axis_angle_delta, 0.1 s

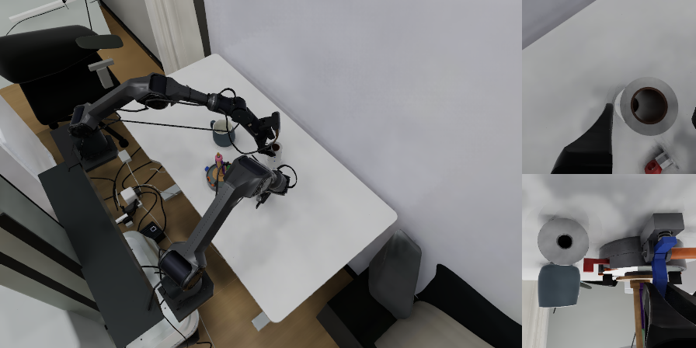R 335 -46 63, -25 79 -56, -95 -31 -1, 9. L 509 -42 121, 41 -33 -85, -62 -79 1, 76. Camera -2 -611 1095, 34 43 -84, 78 -62 0

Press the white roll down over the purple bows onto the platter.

right position: 0.0 0.0 0.0; gripper: 0.0
left position: 0.4 -0.2 -1.1; rotation: 0.83 0.45 -0.32 1.6; gripper: 7.6
